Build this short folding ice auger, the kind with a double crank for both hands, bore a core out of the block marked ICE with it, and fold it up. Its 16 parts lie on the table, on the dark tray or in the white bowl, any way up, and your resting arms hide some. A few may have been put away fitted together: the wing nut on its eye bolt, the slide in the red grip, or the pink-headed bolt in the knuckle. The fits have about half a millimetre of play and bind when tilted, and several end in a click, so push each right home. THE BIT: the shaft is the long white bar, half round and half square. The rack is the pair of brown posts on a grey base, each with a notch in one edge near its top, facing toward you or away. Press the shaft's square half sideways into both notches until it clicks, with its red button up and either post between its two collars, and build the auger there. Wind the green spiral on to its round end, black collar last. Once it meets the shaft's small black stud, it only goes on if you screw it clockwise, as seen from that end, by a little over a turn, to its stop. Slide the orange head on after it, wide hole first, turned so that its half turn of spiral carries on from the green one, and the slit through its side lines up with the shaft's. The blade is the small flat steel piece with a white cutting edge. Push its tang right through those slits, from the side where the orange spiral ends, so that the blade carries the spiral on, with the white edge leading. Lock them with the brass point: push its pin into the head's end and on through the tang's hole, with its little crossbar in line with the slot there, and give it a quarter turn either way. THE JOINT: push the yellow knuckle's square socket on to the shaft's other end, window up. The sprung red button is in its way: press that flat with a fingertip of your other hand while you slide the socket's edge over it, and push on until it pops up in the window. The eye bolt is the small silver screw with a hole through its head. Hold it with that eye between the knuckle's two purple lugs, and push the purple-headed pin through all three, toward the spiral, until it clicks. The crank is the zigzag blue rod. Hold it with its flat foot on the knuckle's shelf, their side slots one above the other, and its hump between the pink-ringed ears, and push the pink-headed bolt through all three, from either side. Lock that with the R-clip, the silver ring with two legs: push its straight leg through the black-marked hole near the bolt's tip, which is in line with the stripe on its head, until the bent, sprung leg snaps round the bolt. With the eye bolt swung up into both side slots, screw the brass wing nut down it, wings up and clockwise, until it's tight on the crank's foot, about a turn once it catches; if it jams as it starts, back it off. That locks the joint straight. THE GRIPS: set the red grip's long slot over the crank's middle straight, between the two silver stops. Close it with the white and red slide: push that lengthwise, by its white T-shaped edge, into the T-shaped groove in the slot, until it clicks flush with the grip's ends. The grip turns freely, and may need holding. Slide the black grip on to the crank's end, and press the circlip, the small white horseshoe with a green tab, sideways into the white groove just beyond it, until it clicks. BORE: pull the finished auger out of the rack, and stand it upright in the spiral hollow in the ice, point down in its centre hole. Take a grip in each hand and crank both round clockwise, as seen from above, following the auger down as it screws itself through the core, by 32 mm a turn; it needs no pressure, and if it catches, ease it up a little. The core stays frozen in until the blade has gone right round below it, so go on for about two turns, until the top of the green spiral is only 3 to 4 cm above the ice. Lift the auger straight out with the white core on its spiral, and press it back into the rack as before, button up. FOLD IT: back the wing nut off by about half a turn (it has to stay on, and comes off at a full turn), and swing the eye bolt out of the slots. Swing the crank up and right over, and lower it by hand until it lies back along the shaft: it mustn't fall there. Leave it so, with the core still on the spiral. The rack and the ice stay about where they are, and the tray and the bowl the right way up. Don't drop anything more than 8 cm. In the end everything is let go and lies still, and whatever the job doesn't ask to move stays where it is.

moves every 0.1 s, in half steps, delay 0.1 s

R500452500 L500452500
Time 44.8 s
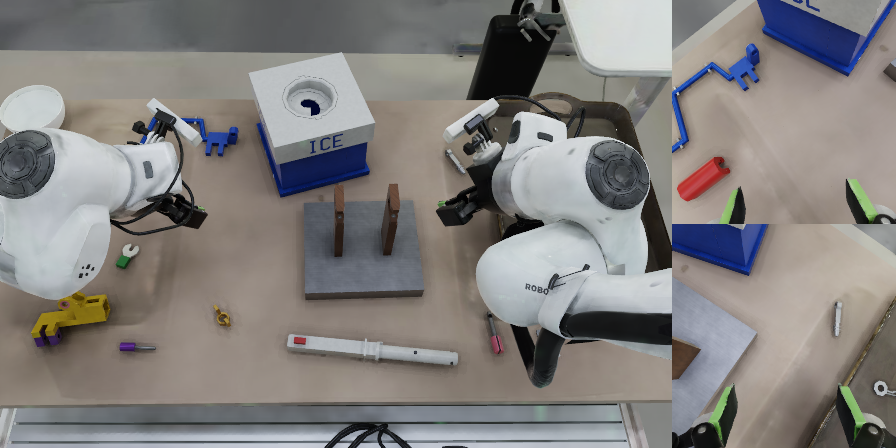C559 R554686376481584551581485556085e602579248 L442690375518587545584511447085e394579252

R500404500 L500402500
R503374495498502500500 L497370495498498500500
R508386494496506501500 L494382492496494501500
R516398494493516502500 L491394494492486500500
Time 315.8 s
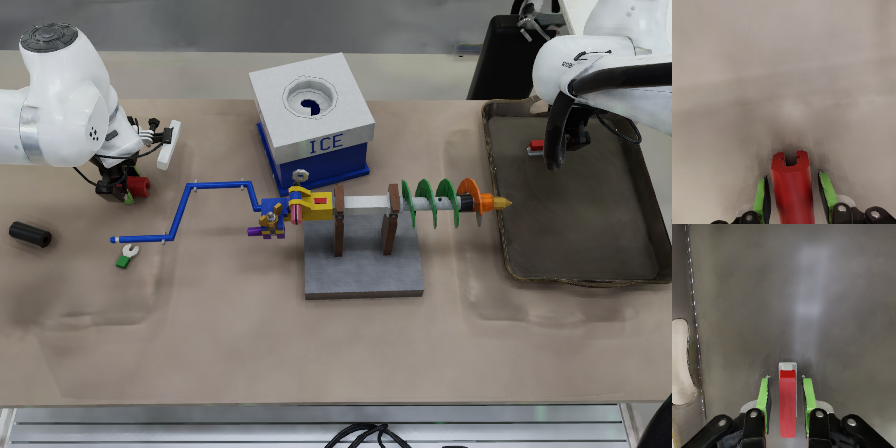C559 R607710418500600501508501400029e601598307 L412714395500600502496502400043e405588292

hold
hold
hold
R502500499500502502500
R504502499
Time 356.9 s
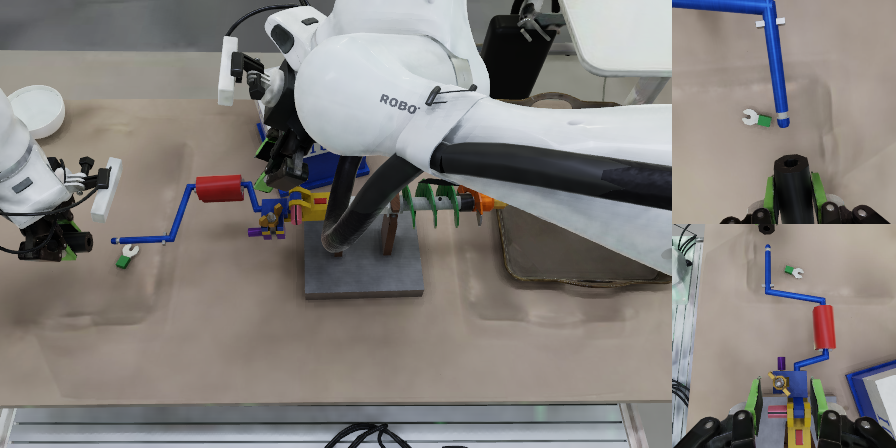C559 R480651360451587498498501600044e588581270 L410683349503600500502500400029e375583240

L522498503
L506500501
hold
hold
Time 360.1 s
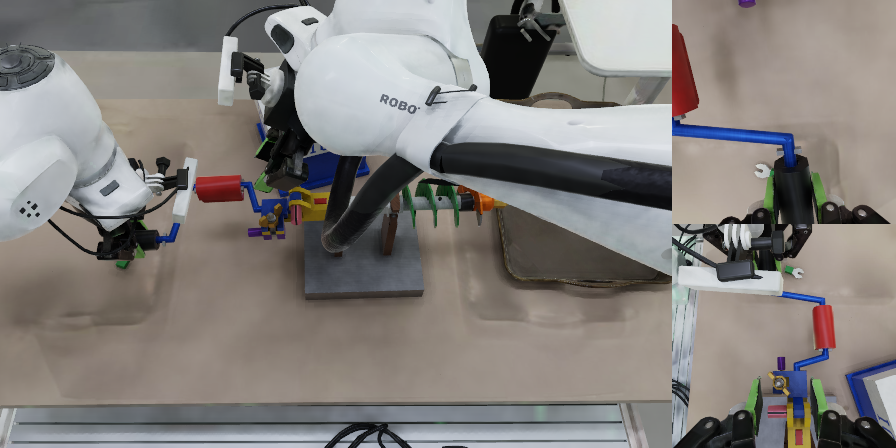C559 R480651360451587498498501600044e588581270 L433683351504600503503503400029e380580247

L512500501
L506500501
hold
hold
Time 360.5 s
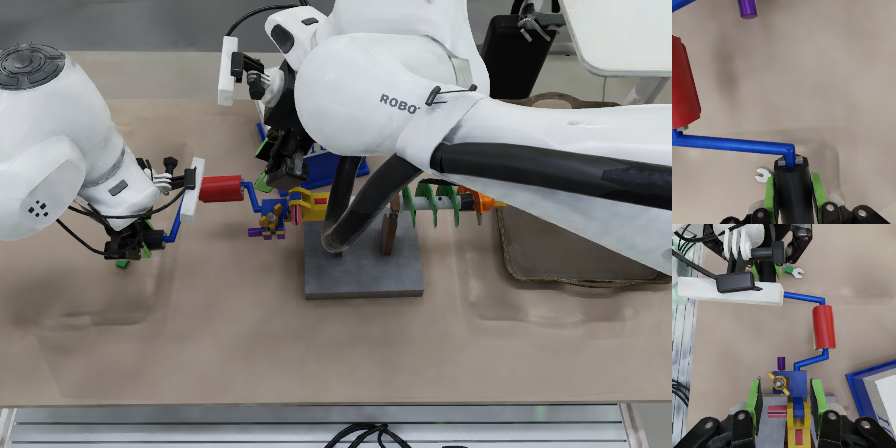C559 R480651360451587498498501600044e588581270 L434683351503600503503503400029e380580248

hold
L502500500500500500514
L502500499500500500507
L502500499500502500513
L498500500500502500507
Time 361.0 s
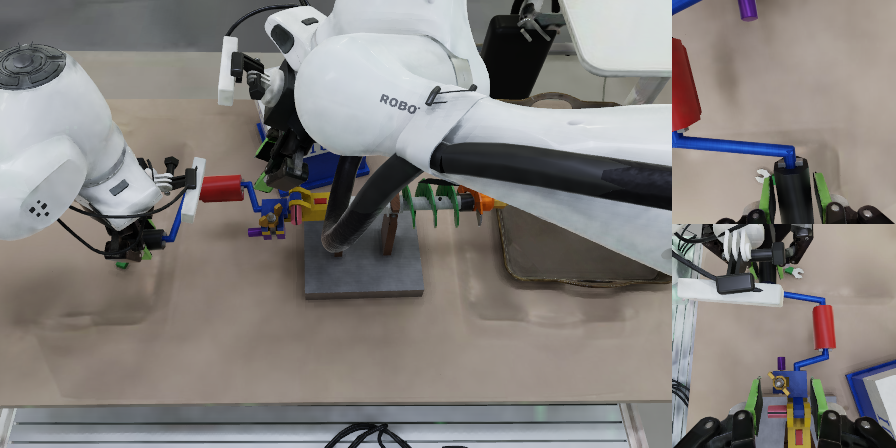C559 R480651360451587498498501600044e588581270 L435683351504600503502503400037e381580248

L496500499500500500505
hold
hold
hold
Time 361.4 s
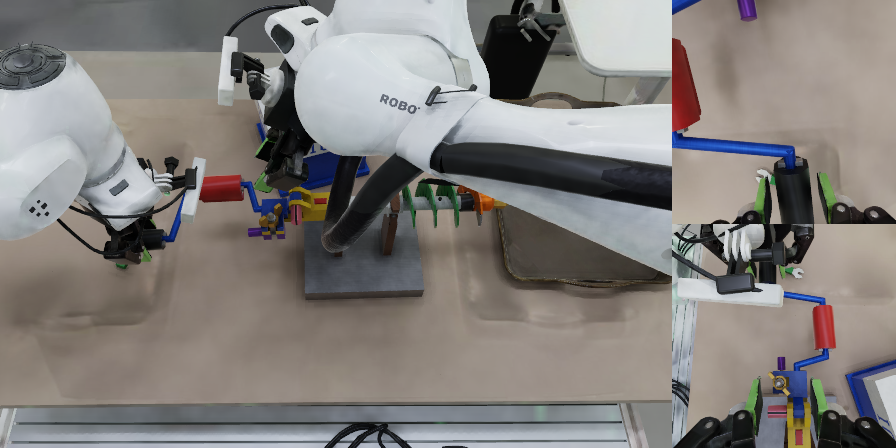C559 R480651360451587498498501600044e588581270 L435683351504600503502503400042e380580247

L494470501
L491442504
L478440513497488503500
L470464522494478507500
L462494538491464512495
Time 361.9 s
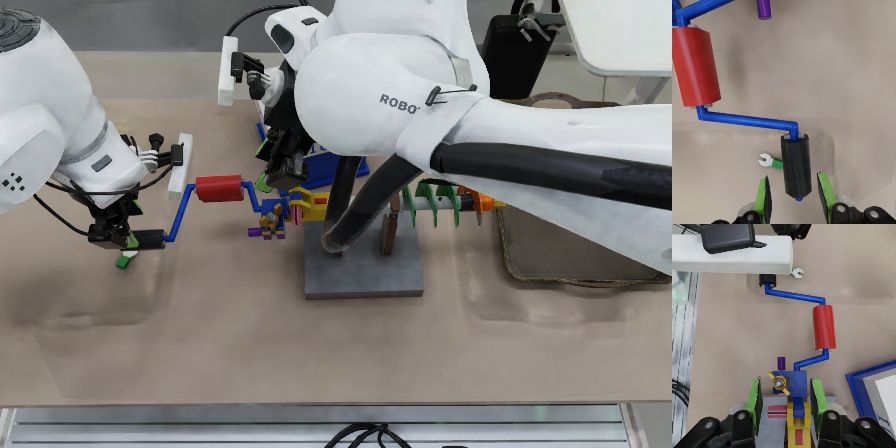C559 R480651360451587498498501600044e588581270 L432673352503600502508502400042e380581246

L456502547488454516495
L456512547486454515492
L462514540488454514500
L474526524488452514500
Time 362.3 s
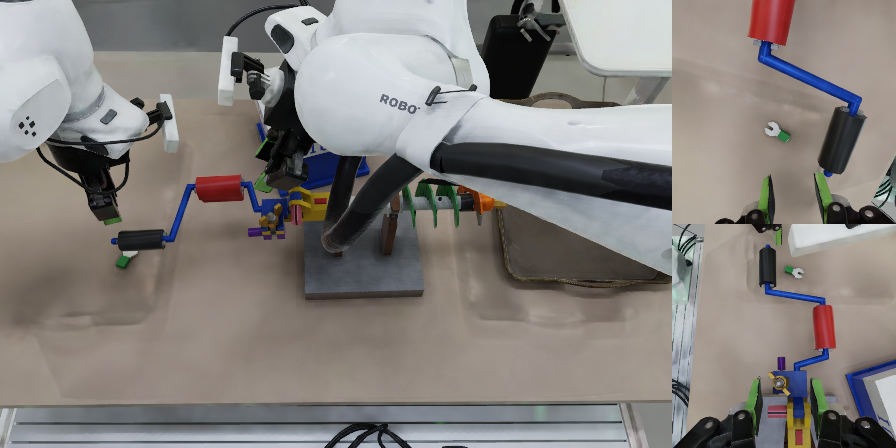C559 R480651360451587498498501600044e588581270 L421675362492599491545496411034e389579258

L482536516488452514500
L492548508487452513500
L494552507488452514500
L497552503488454514500
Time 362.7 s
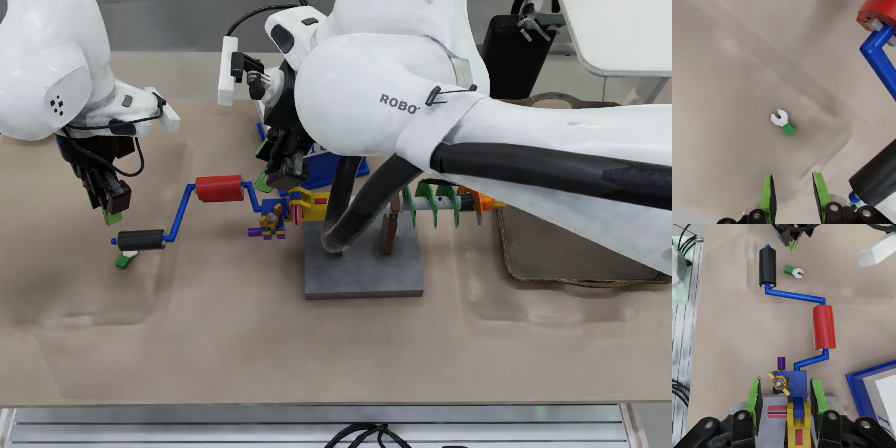C559 R480651360451587498498501600044e588581270 L418685363487597479575495434034e396580269

L498552501488454514500
L496552501487452513495
L495554503488452514495
L499530504494474507500
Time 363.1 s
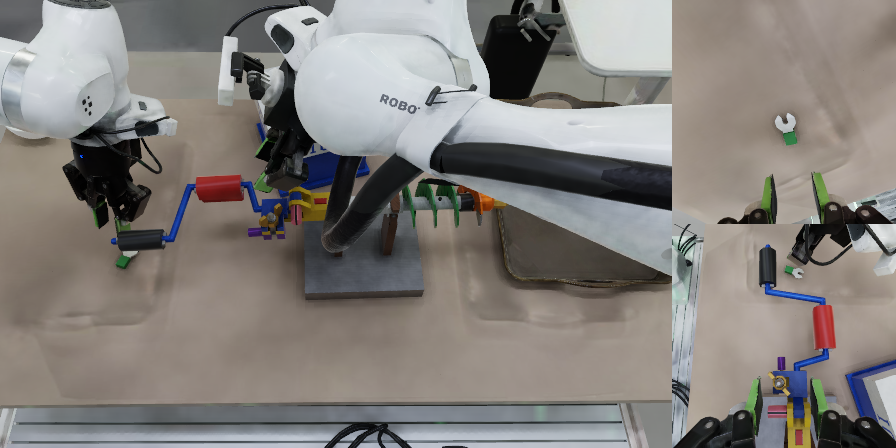C559 R480651360451587498498501600044e588581270 L417696363487593466594500465029e401582278

L503506503498494501500
L504490501
L500498500
hold
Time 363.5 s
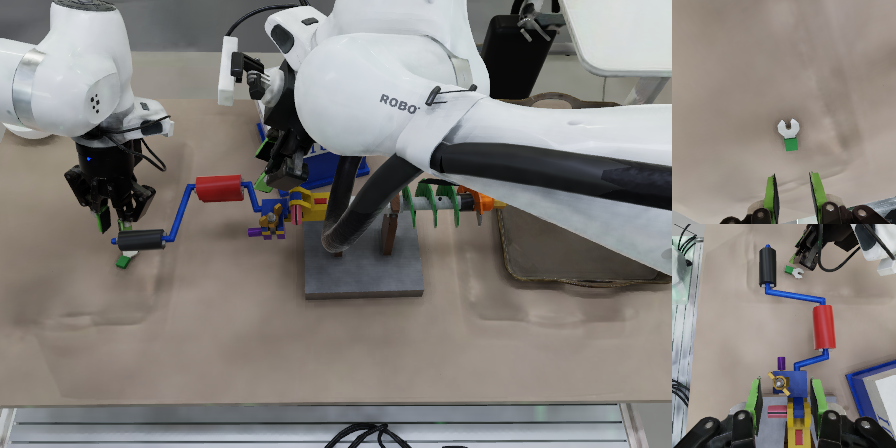C559 R480651360451587498498501600044e588581270 L417697363487593464594500467029e402583281

hold
hold
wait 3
L498524489
L494546480500498498500
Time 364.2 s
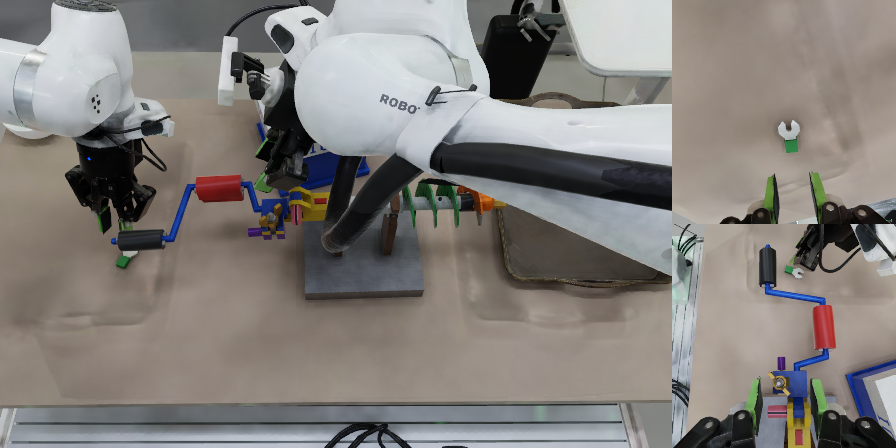C559 R480651360451587498498501600044e588581270 L417698363487592464595500467029e403583282

L496542485
L497530489
L498522489
L497530487502498500500
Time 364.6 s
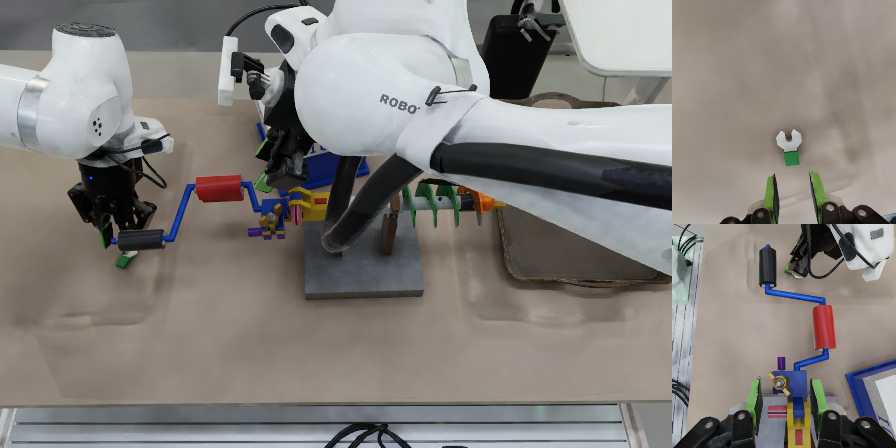C559 R480651360451587498498501600044e588581270 L416706360488593464595499468029e403583282

L498522493
L499514494
L499514494
L499516494
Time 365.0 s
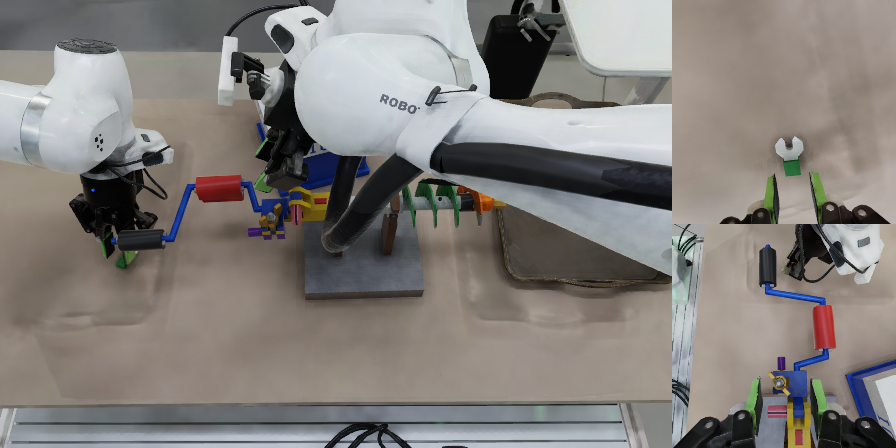C559 R480651360451587498498501600044e588581270 L416709359489593465595500469029e403584283

L499510496
L499508496
L499512496
L499516494
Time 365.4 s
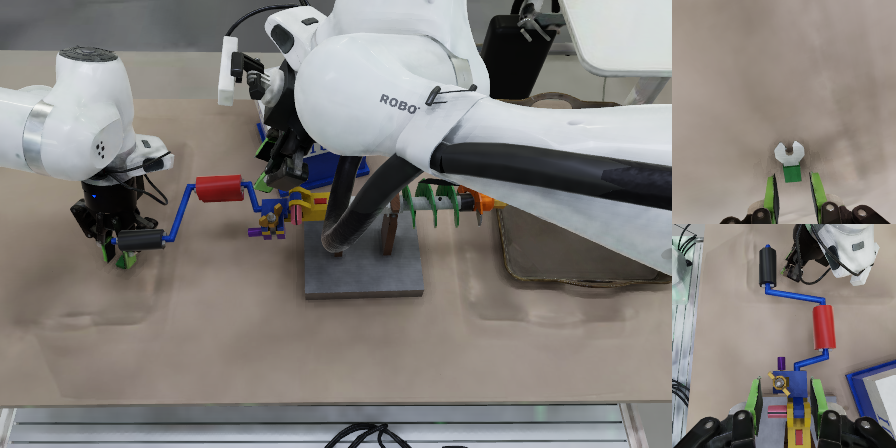C559 R480651360451587498498501600044e588581270 L415711358489593465595500469029e403584283

L499512496
L500504498
hold
hold
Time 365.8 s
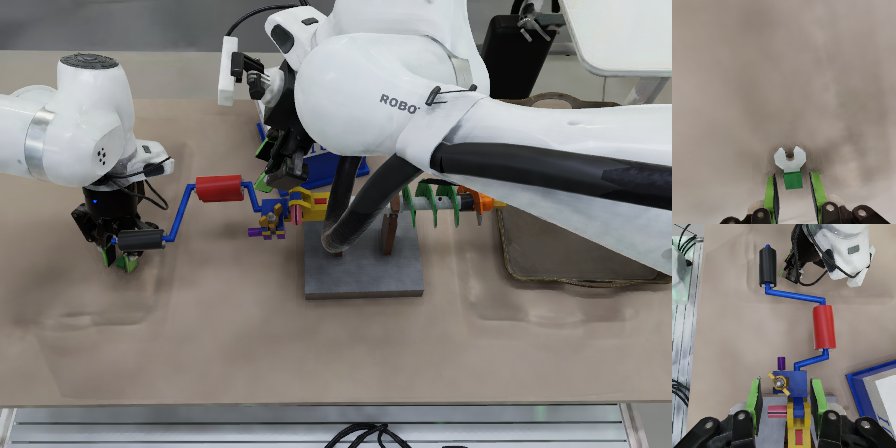C559 R480651360451587498498501600044e588581270 L415713357489593465595500469029e403584283

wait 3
L500500498500500500471
L500500498500500500471
L500500500500500500474
L500500500500500500484
